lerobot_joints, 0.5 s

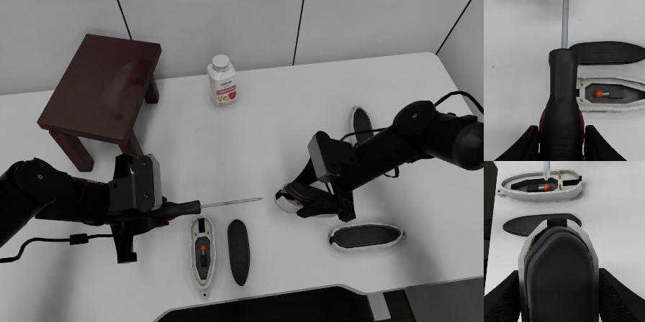R joints 9 101 -56 52 59 -108, 282 -105 131, -6 68 -73, 100 -2 -10, 50. L joints -13 84 -48 -41 45 107, 276 139 146, 19 -54 -82, -98 -2 -21, 32. Camera 29 29 693, 52 -6 -86, -11 -99 0
{"right_j1.pos": 9.3, "right_j2.pos": 101.2, "right_j3.pos": -56.2, "right_j4.pos": 51.8, "right_j5.pos": 59.1, "right_j6.pos": -108.2, "right_grip.pos": 50, "left_j1.pos": -13.3, "left_j2.pos": 84.0, "left_j3.pos": -47.9, "left_j4.pos": -41.2, "left_j5.pos": 45.4, "left_j6.pos": 106.6, "left_grip.pos": 32}

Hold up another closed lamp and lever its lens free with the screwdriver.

{"right_j1.pos": 15.5, "right_j2.pos": 108.1, "right_j3.pos": -69.7, "right_j4.pos": 37.9, "right_j5.pos": 58.4, "right_j6.pos": -75.2, "right_grip.pos": 36, "left_j1.pos": -15.1, "left_j2.pos": 81.8, "left_j3.pos": -61.9, "left_j4.pos": -18.6, "left_j5.pos": 58.5, "left_j6.pos": 86.7, "left_grip.pos": 18}
